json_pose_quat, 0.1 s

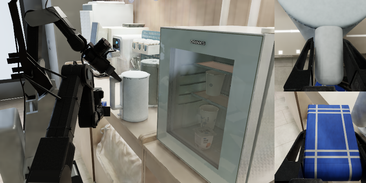R 260 175 83, 42 87 -27, 90 -44 0, 52. L 360 194 212, 72 -1 -70, -1 -100 0, 32. Camera -4 -720 494, 43 84 -33, 89 -45 1
{"right": {"position": [0.260, 0.175, 0.083], "rotation": [0.319, -0.675, -0.424, -0.513], "gripper": 0.052}, "left": {"position": [0.360, 0.194, 0.212], "rotation": [0.002, 0.921, -0.005, 0.390], "gripper": 0.032}}

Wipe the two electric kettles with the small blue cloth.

{"right": {"position": [0.261, 0.173, 0.081], "rotation": [0.320, -0.676, -0.426, -0.509], "gripper": 0.011}, "left": {"position": [0.350, 0.195, 0.196], "rotation": [-0.005, 0.933, -0.016, 0.359], "gripper": 0.000}}
